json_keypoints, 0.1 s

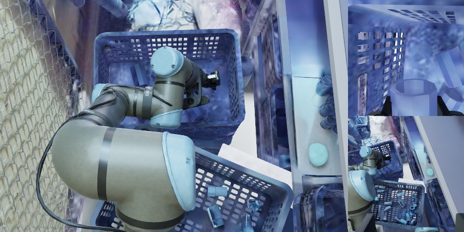R 262 -102 827, 46 -2 -89, -1 -100 2, 88. L 713 60 -41, 17 -34 -93, -36 85 -37, 49. Camera 278 42 1205, 25 7 -97, 26 -97 0
{"right": {"points": [206.4, -99.5, 933.5, 262.4, -48.6, 825.9, 260.9, -156.2, 828.1]}, "left": {"points": [693.2, 100.0, 70.4, 700.5, 89.2, -53.8, 725.8, 30.1, -27.9]}}

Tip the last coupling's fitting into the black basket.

{"left": {"points": [731.6, 93.8, 3.1, 740.3, 63.8, -113.7, 746.2, 37.6, -102.9]}}
